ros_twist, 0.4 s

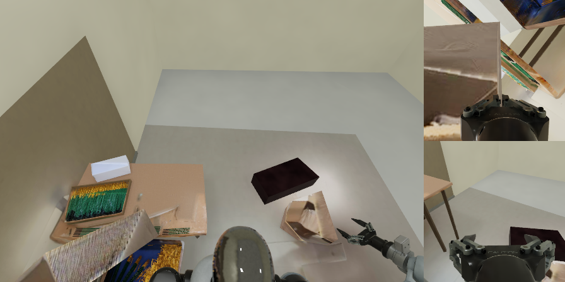R 298 -564 218, 73 39 -56, 49 -87 3, 101. L 70 607 114, 94 32 -9, -31 73 -61, 3. Camera -60 76 1180, 66 1 -75, 4 -100 2

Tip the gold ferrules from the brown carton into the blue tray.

right_twist: {linear: {x: 0.000, y: 0.000, z: 0.000}, angular: {x: 0.00, y: 0.00, z: 0.00}}
right_gripper: {position: 0.101}
left_twist: {linear: {x: 0.156, y: -0.039, z: 0.087}, angular: {x: -0.37, y: 0.55, z: 0.09}}
left_gripper: {position: 0.000}
